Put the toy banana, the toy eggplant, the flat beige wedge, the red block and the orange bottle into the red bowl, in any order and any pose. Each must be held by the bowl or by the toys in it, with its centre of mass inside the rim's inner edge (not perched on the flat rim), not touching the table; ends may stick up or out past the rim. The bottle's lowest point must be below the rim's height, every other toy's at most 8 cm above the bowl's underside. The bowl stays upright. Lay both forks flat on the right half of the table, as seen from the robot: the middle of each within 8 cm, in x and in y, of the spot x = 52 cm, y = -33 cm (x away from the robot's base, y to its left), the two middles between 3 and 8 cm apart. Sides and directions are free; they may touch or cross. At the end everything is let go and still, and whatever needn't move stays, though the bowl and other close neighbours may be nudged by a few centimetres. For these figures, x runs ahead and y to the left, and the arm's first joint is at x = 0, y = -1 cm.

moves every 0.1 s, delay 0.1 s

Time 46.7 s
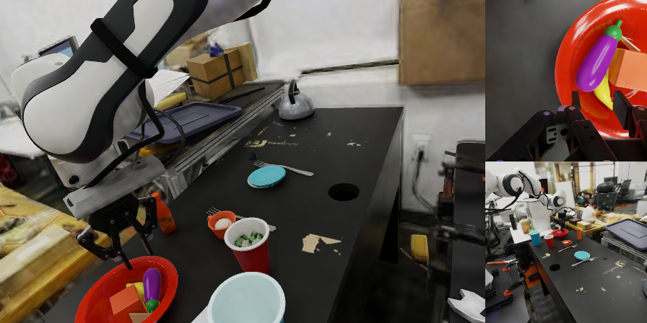C528 R434591355505599491428497431041e545487349

R519458536518481518517
R527470547520477524507
R528481540517480521500
R539488545517478523500
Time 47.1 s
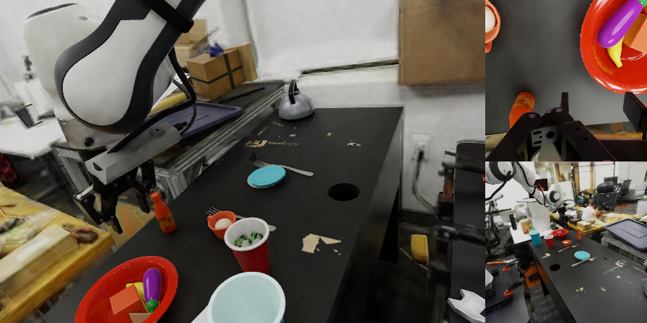C528 R434579366485599507442497419059e553470349

R534493532512483518500
R528500544512480523500
R522504556513477528500
R513512559512478527500
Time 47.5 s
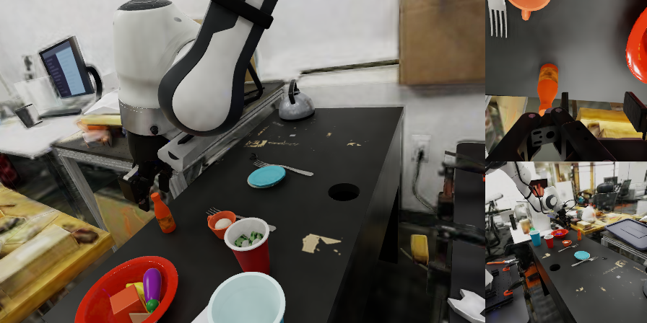C528 R441578379462591515460498409059e561460352

R508520556509481523500
R496520536506487516500
R483519520503492511500
R484510505502495507500
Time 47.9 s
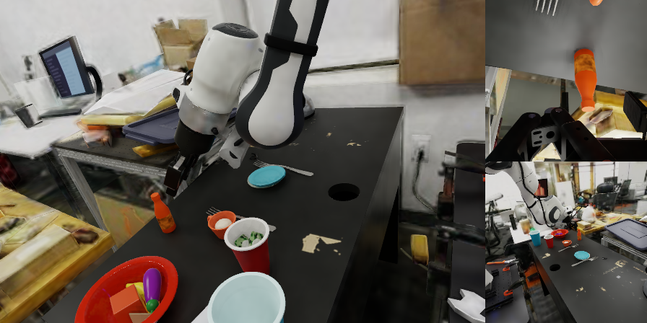C528 R447583395442581514476500403059e562462364

R488502497501497506500
R489497498501498505500
R491497502502499504500
R492498504502499503500
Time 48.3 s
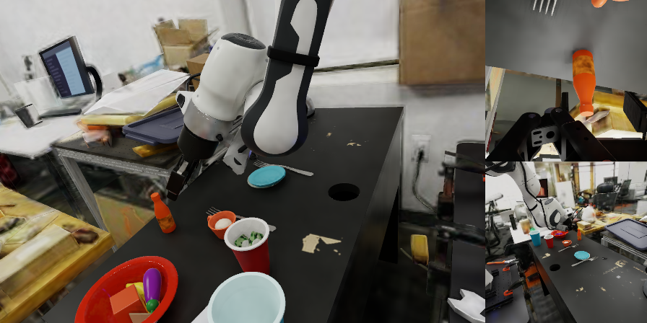C528 R446585394440579513478499402059e561465366

R493499504502499503500
R493499504502499503500
R493499504502499503500
R494500504
R495501504
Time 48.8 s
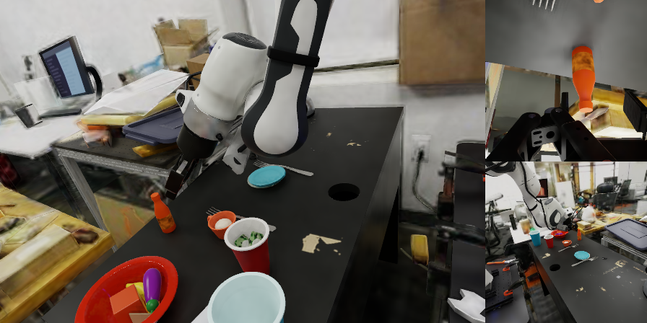C528 R445584394438578513479499402059e561465366

R495502503
R495501502
R495500501
R496500501
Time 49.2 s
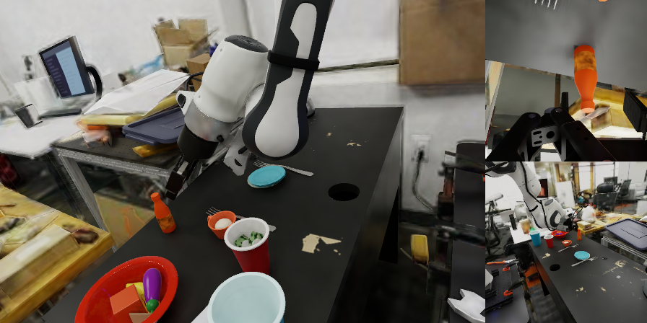C528 R445585395438577513480500402059e560466366

R498500501
hold
hold
hold
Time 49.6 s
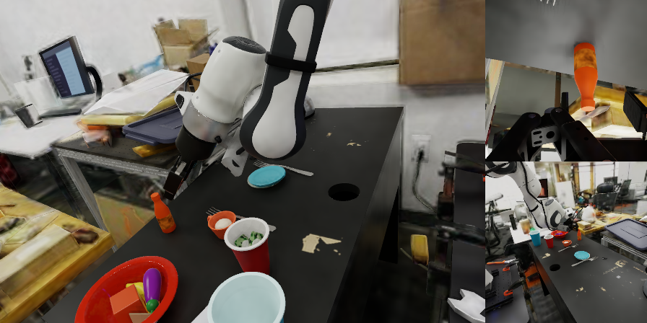C528 R444585395437577513479500402059e559467366

hold
R492508502
R483516504
R472530506
R464542508
R463544507
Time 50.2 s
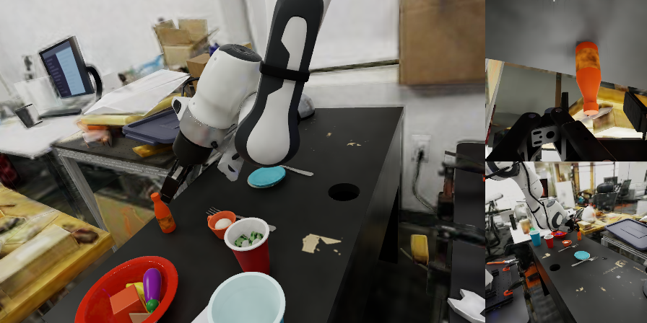C528 R440588396437576514479500402059e557471366

R465541507
R471532506
R476523505
R482515504
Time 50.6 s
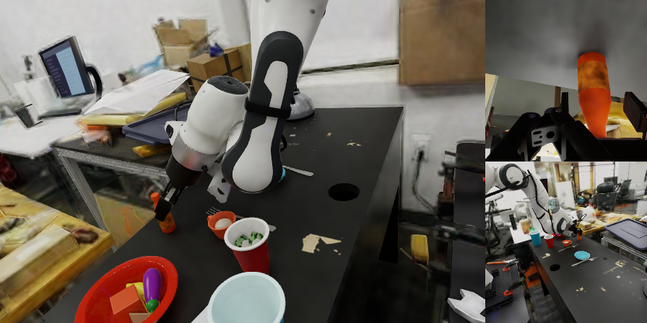C528 R432600398437576514479500402059e550483368

R486510503
R494504501
R500500499
R503499498
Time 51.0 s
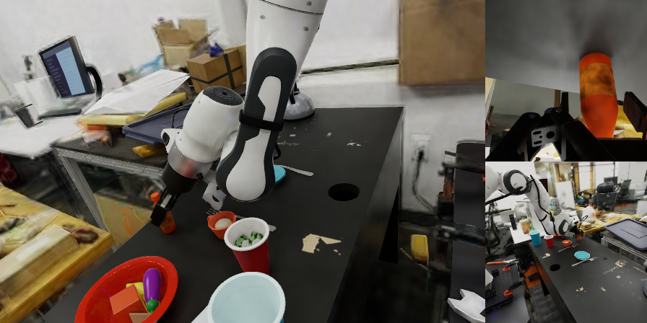C528 R429603399436576514480501402059e548487369

R503498498
R503498498498501498460
R503498498498501498460
R503498498498501498460
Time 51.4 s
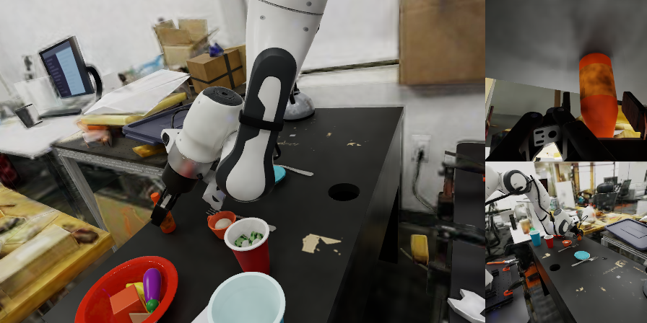C528 R429603399436576514479500402051e548488369

R503498498499500498460
R503498499499500498464
R503498500499500498468
R503498500499500499468
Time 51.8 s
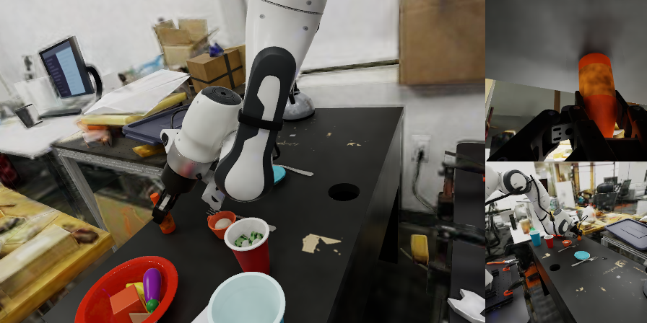C528 R429603398437577513479500402032e549487369

R503498501499500499468
R503499501
R503499500
R503500499
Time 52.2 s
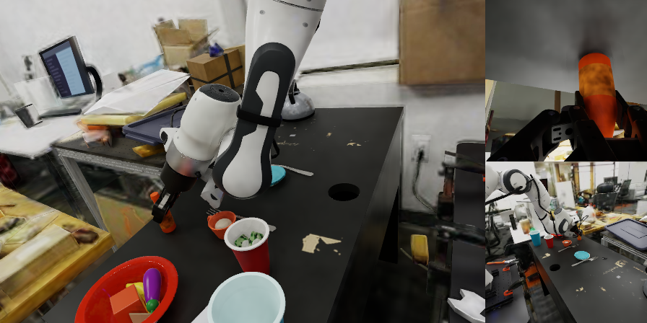C528 R429602398438577513479499402032e549487369

R502500499
R502500499
hold
hold
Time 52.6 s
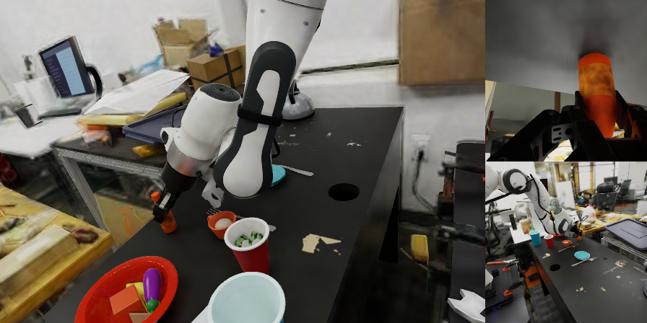C528 R429602398438577513479499402032e549486369

hold
hold
hold
hold
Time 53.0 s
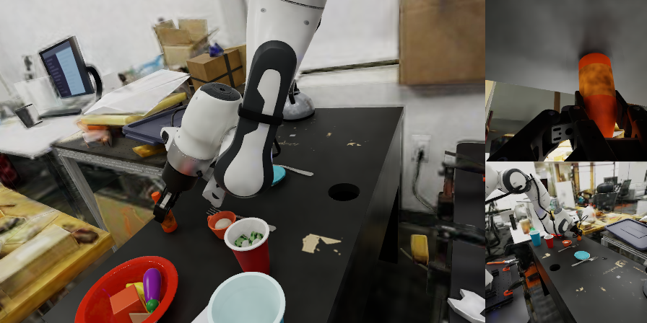C528 R430602398438578513479499402032e549486370

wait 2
R503495498
R506491497
R516478494500499500490
R524467491500497499490
R535449483500490494490
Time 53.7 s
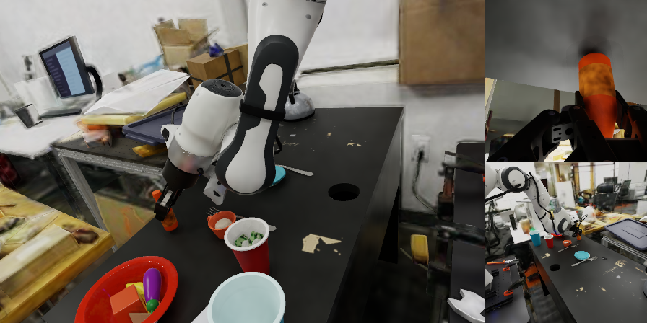C528 R431600397438578512480500402032e552482370

R543435476501485489490
R539431463502479483490
R531430454504475480490
R506448441507471479490
